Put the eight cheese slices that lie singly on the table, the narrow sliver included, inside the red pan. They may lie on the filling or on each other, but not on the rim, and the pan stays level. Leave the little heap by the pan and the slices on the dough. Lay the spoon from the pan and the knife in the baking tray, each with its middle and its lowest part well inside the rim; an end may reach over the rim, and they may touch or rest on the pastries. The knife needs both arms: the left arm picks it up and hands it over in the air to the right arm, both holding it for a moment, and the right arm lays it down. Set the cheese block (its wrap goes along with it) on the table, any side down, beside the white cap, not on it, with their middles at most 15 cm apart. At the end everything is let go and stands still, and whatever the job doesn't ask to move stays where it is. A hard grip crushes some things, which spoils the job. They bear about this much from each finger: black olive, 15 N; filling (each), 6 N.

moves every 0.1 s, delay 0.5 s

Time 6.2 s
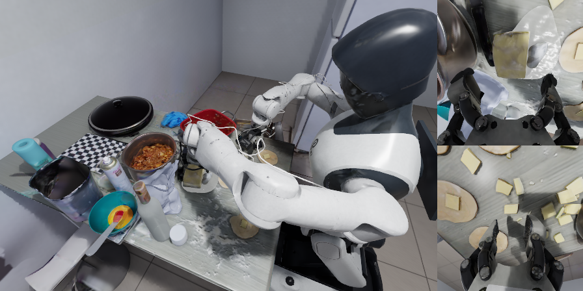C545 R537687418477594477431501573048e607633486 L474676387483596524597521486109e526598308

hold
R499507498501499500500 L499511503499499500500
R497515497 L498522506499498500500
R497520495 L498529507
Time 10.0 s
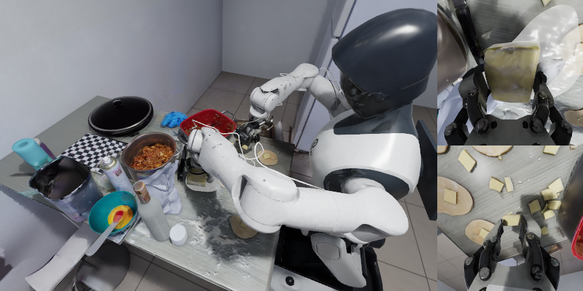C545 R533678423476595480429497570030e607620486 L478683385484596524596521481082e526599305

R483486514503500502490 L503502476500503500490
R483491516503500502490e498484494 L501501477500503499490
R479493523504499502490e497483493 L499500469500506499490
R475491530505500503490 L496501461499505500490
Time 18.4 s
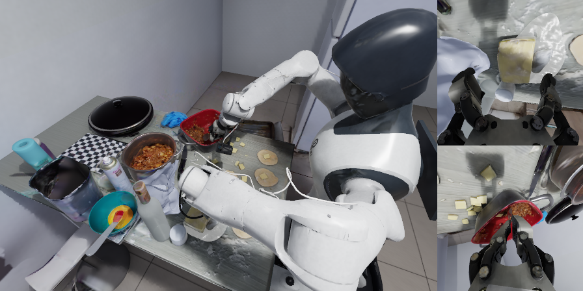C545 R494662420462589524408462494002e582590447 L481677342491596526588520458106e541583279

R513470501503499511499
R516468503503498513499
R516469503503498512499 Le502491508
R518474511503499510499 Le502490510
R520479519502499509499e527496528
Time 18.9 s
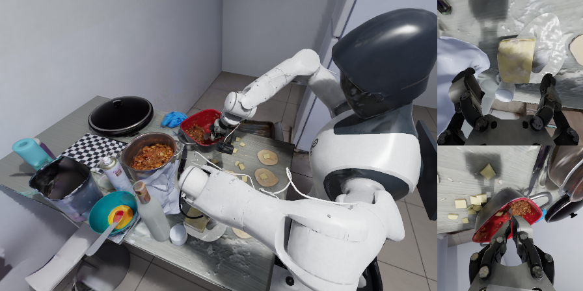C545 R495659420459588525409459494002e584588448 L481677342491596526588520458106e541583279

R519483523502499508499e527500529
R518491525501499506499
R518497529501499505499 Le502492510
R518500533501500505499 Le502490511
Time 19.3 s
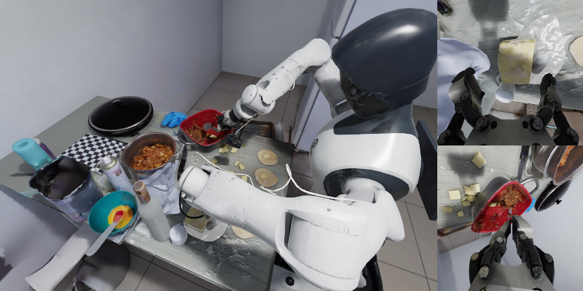C545 R501647422444578528417445491002e593582454 L481677343491596527588520458106e541582280

R512501521
R513502521
R516503526500500502499
R519504533e529522528
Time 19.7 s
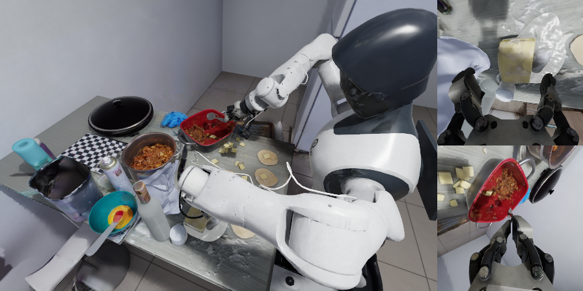C545 R508641431436571529424436488002e604581465 L481677343491596527588520458106e541581281

R514504520e518518519 Le502491511
R514505519 Le503491512
R517506524
R520507531
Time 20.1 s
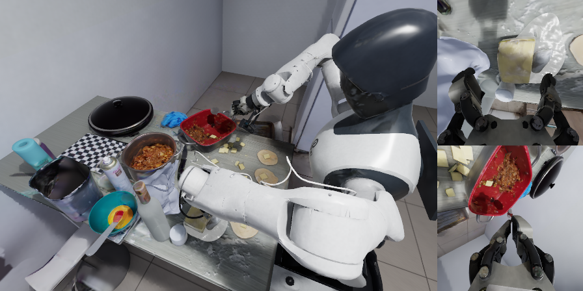C545 R513641441433568529427433487002e613585473 L481677342491596526588520458106e542579283

R514504520
R514504520
R517505525 Le502493511
R521507530e533534514 Le503492511
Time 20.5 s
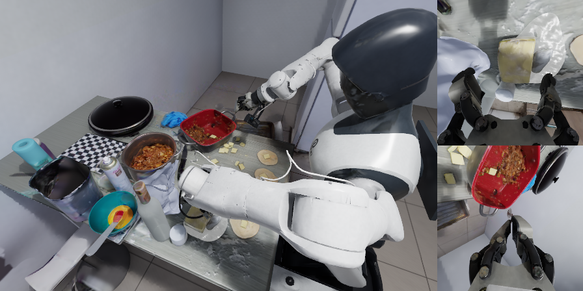C545 R520643451432567529427432487002e623591481 L481677342490596526588520458106e542577285

R514505519e522524509
R514507518
R517510524
R520512529
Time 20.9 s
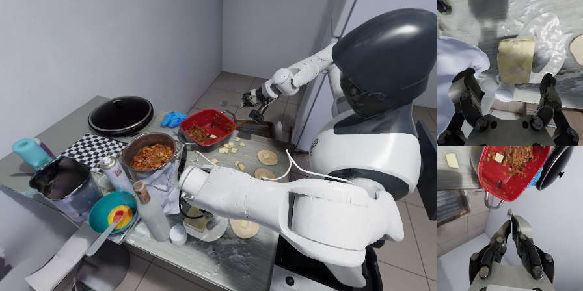C545 R526644461432567530427432487002e633599487 L481677343491596527588520458106e542577286

R514508518 Le502494510
R514511517 L501497507502499500500e503493510
R516515521 L501495513504498501500
R520520525 L502495516506498501500
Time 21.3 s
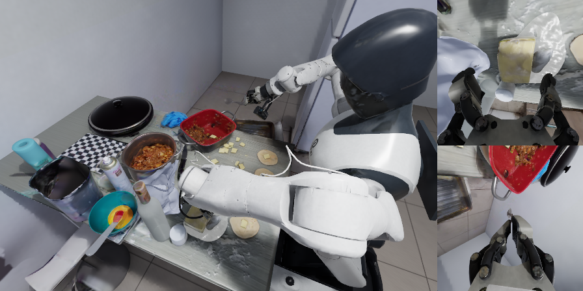C545 R533647471432567530427432487002e643609490 L481677342491596526588520458106e543576288

R513515516 L502496512504499501500
R512518514501498498499 L502493518506497502500
R514523517504495498499 L503490528509496502500
R514520512501496494499 L504493520506498501500
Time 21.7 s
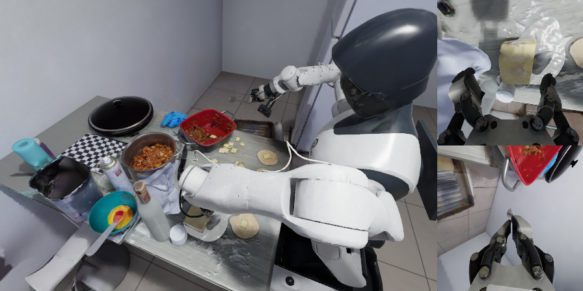C545 R539650480432567530428432487002e653620491 L481677344490595528589521459106e543574290

R517523515503495492499e518487493 L503493520506498501500
R514521514503496492499e514487494 L502494516505498501500
R517529518504495491499e516488493 L502493522507498502500
R518535518504494492499 L501492529510496502500
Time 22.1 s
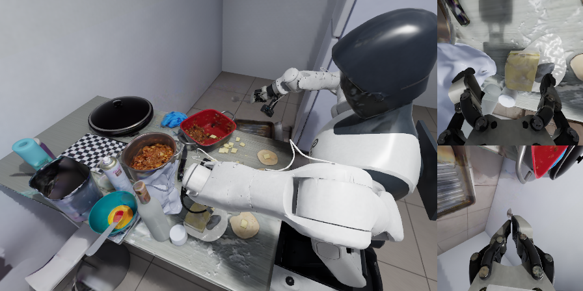C545 R544656488431566530428432484002e661630489 L482674351486592536590527466106e544573290

R519537518504495493499 L503491533511496502500
R513524512502497495499 L503496521507498501500
R512525510501498495499 L499501519507498501489
R511529511503496495499 L493503524510496502489
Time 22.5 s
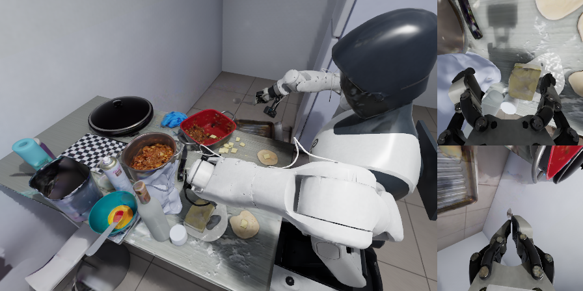C545 R548661492433568528426436478002e667629487 L482672358483589543591531472106e545573290

R515537513504495494499 L492505527511495502493
R511526508502497496499e502489498 L496504517507497500500
R512526509501498495499e500489499 L491509515507498501475e487515500
R512530511503496494499 L482512519510496502475e482522502
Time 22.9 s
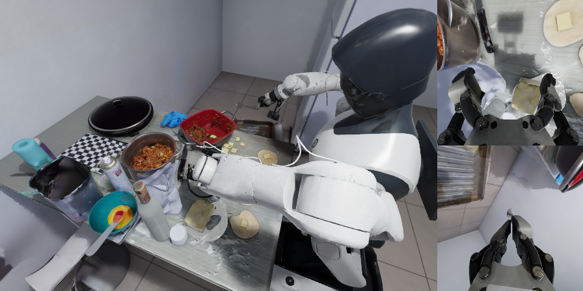C545 R553672498436572527423444469002e673626484 L482668369478582553591537481104e544573290

R515537513504495493499 L481517520511495501485
R511526508502497496499 L488513513507497501500
R509525506502497496499 L489514514507497501480
R507527506503496495499 L486513517509497502480
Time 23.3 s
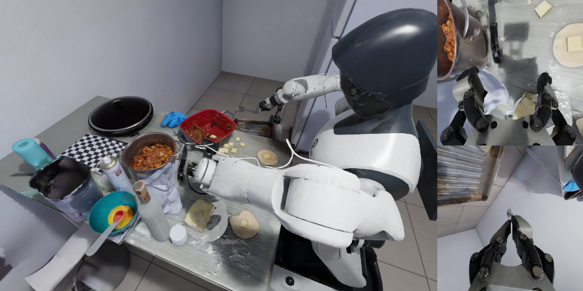C545 R557683502438574527423449462002e674624483 L478669377472574561590542491091e540577292

R508529505502496495499 L487515516508497501488
R506523503501497496499 L490513513506498501500
R505518502501498497499 L493510511504499501500
R502515500501498498499 L495508509504499500500
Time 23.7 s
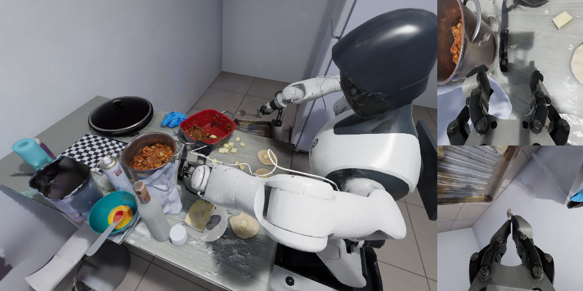C545 R561693506441576527422456455002e674622483 L471674383466565568590545502068e534585293

R502514500 L496506509504499500500
R502512500501499498499 L497506508503499501500
R502510500 L499505507
R501508500500499499499 L500504506502500500500
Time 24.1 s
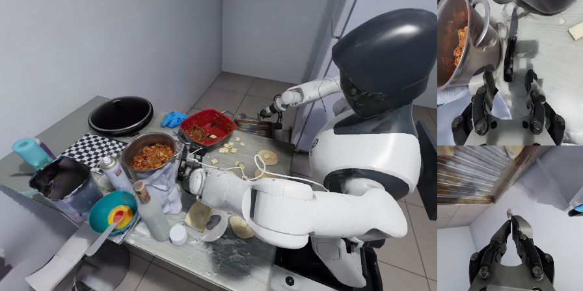C545 R563702508444578527422462450002e672623484 L466678388462557573588546511052e530592296

R501507500500499499499 L499503506
R501507500500499498499 L499503506502500501500
R501508499 L499503506
R501507500501499499499 L500503505502500500500
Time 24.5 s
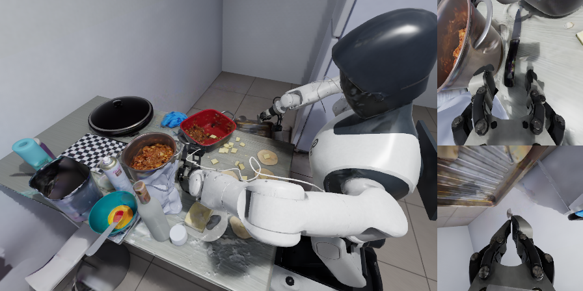C545 R563706508445579527422464448002e670624485 L464681391460554574588546514052e528595298

R501505500 L500501504
R501503500 L501501503
R501502500 L501501502
R501502499 L501501502
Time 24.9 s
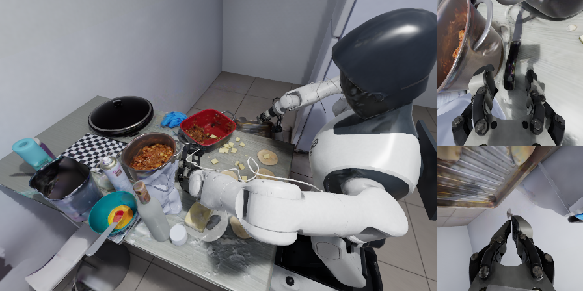C545 R564708508446580527423465447002e670624486 L463682392459552575587546516052e527597299

R501502499 L501500502
R501502499
hold
hold
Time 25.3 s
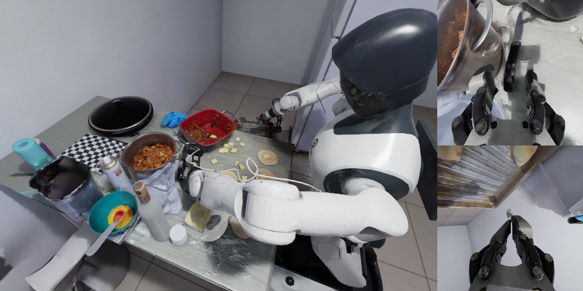C545 R564709509446580527423466446002e669625486 L463682393459551575587546517052e527598299

hold
hold
R500512502 L496506506
R500524504 L492512512500499501500
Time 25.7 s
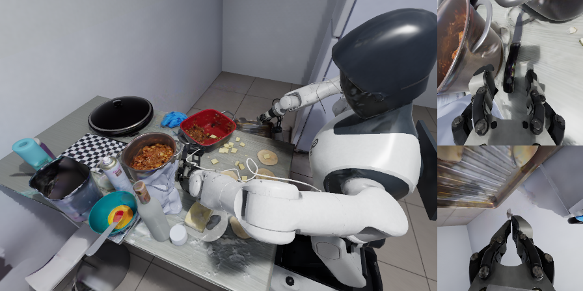C545 R564710508446580527423466446002e669625486 L463682394459551576587546517052e526598300

R503534506 L492513514
R503537506 L494511513501499501500
R503538506 L493509512
R503525504 L497506508
R503524505 L497505507501500500494
R501530507 L496506509501500500494
R503531505 L497506508
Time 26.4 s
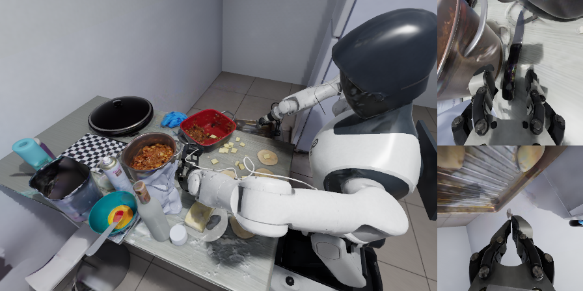C545 R564719510445579527423466446002e666628487 L460686397457550575586547518052e525601304

R502526502 L497507509
R501524500 L495508510
R500524495 L496508507500500499494
R499523491 L496505503500500500494
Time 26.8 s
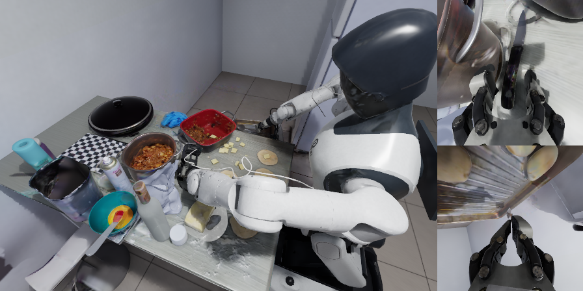C545 R564731512445579527423466446002e661632489 L458689401456549575586547519049e524605308

R499523489 L502502501
R500523488 L508500501
R501514493499500499529 L517500500
R502506497499500499529 L522500498
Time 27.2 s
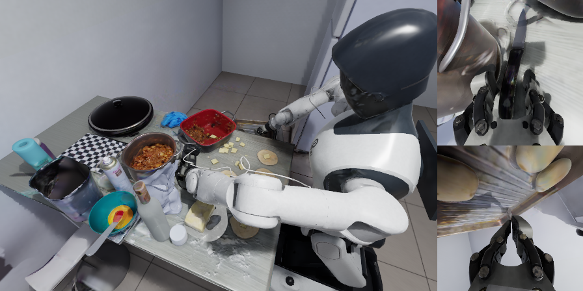C545 R564741512446579527423466446002e657638490 L456692404456549575586547519046e523609311

R501501501500500500521 L528500497
R501500501500500500505 L531500497
R501488501 L530500498
R501476501 L528501497
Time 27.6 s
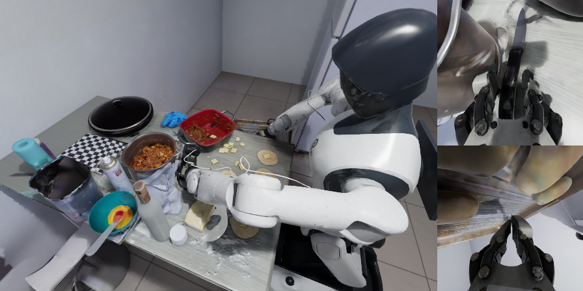C545 R563749508446579527423466446005e653642490 L458693404456549575586547520041e523609311

R498464502498503501500 L512496496497499494513
R497461501496505502500 L497491495494497489513
R496472500498504503500 L492490497495497493508
R497480500495508503500 L494489499496497493500
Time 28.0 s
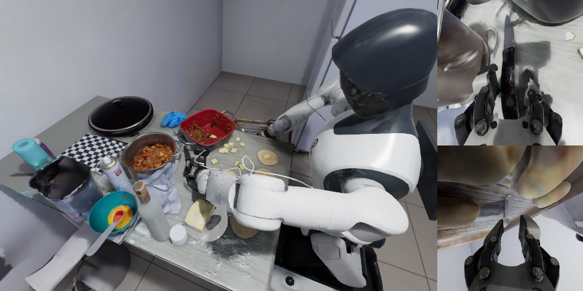C545 R564749508446580527423466446029e653642490 L468693404456549575586547520041e524605309

R499483499490512503500 L498492498494497489500
R497478502489514505500 L497489499493497488500
R498478502489515504500 L497490500493497488500
R498478501489515504500 L497491501493498489500
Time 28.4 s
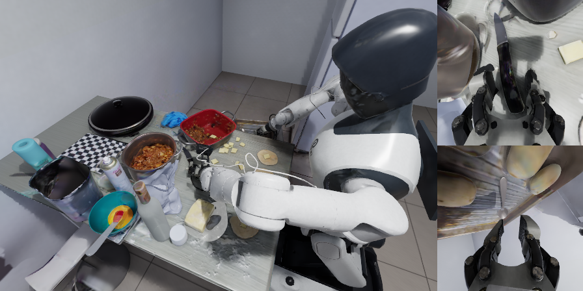C545 R564738508447580527421464451029e658636490 L472692402459557571590540519052e525601307

R497477501489514505500 L497492500493498489500
R498478501489514504500 L497493500492498488500
R498478502489515504500 L497494500492499488500
R497478501489515505500 L497496502496500494500
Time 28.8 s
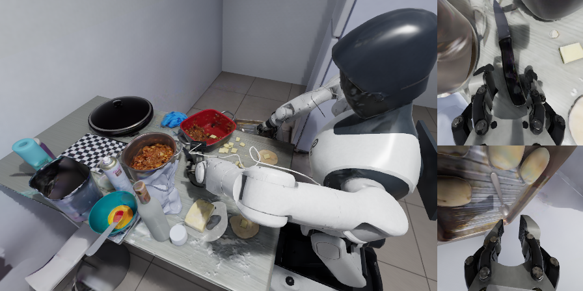C545 R564731508448582524415455472029e661633489 L472691400467570563594526521053e526598308

R498478501490514505500 L497498502
R498478501490514504500
R498478501489515504500
R497478501489514504500
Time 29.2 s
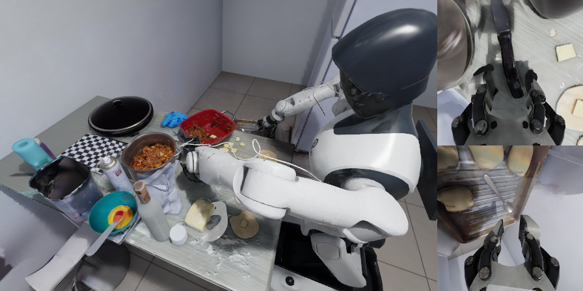C545 R564723508449584521414448499029e664630488 L471689399480582553597510521053e527597312

R498480501490513504500
R498486502494508503500e502491499
R499488501496507503500e501492499
R501492500495507501500
